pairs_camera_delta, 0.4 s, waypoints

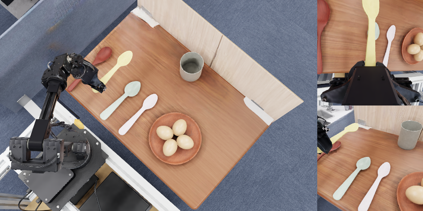R -167 -53 1142, 39 34 85, 76 41 -51, 19. Camera 1210, -2 -25 -97

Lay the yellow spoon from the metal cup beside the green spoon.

position x=-29 y=+16 z=+45 rotation rx=+4.6 ry=+1.3 rz=+4.8 grip=-19
